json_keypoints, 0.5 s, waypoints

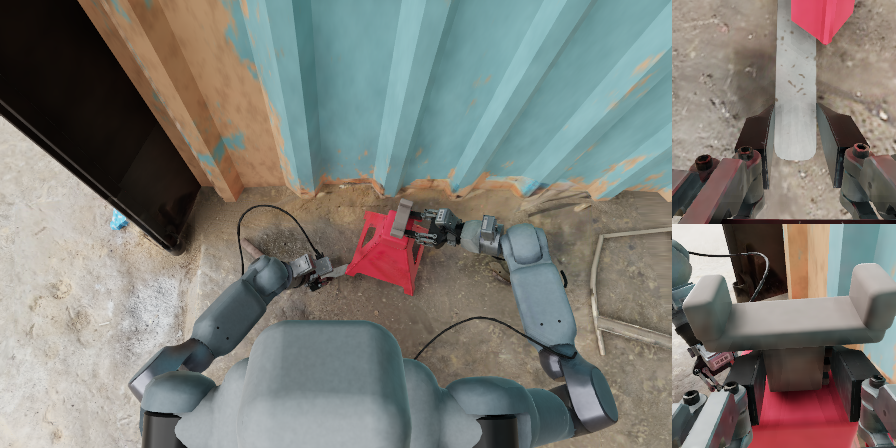R 443 -159 289, 28 90 -34, 95 -31 -3, 39. L 371 16 12, 21 -50 -84, -93 -38 0, 27. Camera 46 -10 1537, 30 1 -95, 1 -100 0
{"right": {"points": [409.7, -266.4, 330.0, 415.1, -149.7, 289.9, 471.3, -167.8, 288.3]}, "left": {"points": [346.1, 76.3, 112.2, 349.2, 7.0, 11.5, 392.5, 24.5, 11.6]}}

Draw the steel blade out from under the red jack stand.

{"right": {"points": [414.9, -263.1, 342.2, 440.0, -151.4, 304.9, 459.1, -157.5, 304.8]}, "left": {"points": [336.1, 99.6, 117.9, 350.7, 35.4, 17.1, 369.2, 42.9, 17.0]}}
